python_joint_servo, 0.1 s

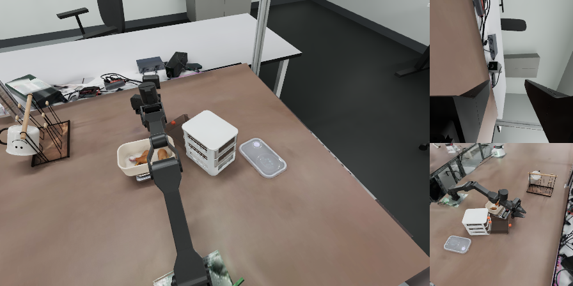R joints -5 157 133 14 8 -85, 742 -85 148, 96 -21 -17, 15 -9 98, 50. Camera -120 -1 736, 62 -26 -74, -39 -92 0
arm.servo_j([-0.082, 2.736, 2.328, 0.240, 0.133, -1.488])
arm.gripper.move(0.050)

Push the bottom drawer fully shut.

arm.servo_j([-0.085, 2.753, 2.323, 0.260, 0.134, -1.482])
arm.gripper.move(0.044)
